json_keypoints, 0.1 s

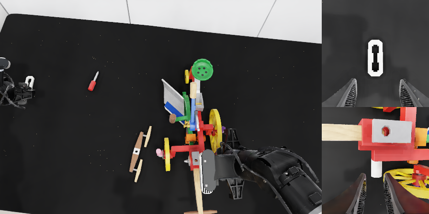R 249 -125 104, 21 30 -93, 95 15 26, 19. L 406 408 54, 48 1 -88, 5 -100 1, 47. Camera 103 -8 800, 36 3 -93, 9 -100 0
{"right": {"points": [223.3, -161.0, 215.8, 230.2, -128.2, 98.9, 267.3, -122.6, 109.2]}, "left": {"points": [347.7, 406.8, 158.7, 407.1, 375.0, 53.9, 404.1, 441.8, 53.2]}}

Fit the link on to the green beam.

{"right": {"points": [223.2, -160.8, 215.7, 230.3, -128.0, 98.9, 266.9, -122.4, 109.0]}, "left": {"points": [350.1, 407.3, 160.0, 411.2, 376.5, 55.8, 408.0, 443.7, 55.8]}}
